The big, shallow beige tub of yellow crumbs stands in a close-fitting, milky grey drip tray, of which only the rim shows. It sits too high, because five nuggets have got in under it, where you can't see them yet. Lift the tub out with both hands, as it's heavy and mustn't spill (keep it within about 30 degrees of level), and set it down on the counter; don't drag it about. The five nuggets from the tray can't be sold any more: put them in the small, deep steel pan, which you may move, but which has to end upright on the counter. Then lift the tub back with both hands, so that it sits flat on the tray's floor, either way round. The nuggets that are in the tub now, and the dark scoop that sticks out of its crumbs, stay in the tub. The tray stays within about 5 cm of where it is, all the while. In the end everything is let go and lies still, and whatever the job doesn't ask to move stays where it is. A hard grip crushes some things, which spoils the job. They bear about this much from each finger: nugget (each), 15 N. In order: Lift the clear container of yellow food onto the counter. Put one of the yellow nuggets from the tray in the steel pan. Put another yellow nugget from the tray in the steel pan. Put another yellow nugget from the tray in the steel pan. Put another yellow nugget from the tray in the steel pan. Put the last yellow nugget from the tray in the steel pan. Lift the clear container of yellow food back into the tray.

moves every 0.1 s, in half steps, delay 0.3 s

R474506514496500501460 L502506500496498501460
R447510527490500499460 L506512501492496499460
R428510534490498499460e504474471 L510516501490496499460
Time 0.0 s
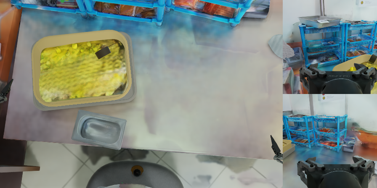C578 R615779283474529592597503526102e574790158 L389775335544528585589502454102e388792194

R450506521494498499473e510466466 L508510499494498501474e483476478
R450514517490496499485 L508510499494498501486e478470473
R443514526488498502493 L508516499490496501494
R428510534490496499500 L512518498490496499500
R450504523494496499500e523468479 L510508499e482476482
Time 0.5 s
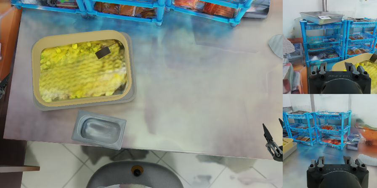C578 R605781289475535590597505525051e574787154 L389777335542533585590498457051e386789192

R450504521494498501500e533460476 L508510499494498501500e475466477
R443518524488498500500 L508516499490496501500
R425514530488496500500 L514518500490496499500
R450504521494496499500e554442481 L510510501e480470484
R447514515490496499500 L510508501494498499500e471460482
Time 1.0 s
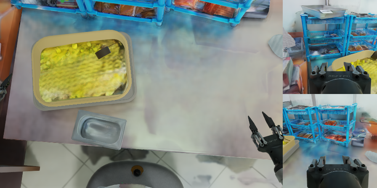C578 R592784295475542587597508524047e579781152 L390781335538539584592495460047e382784188

R443516526488498500500 L508516497490496501500
R423516528488494500500 L512516498490496501500
R447514515492496499500 L510510499494498501500e474458485
R449514515492496499500e562452524 L510512497494498501500
R443514524490498499500e583444548 L508516499492496499500
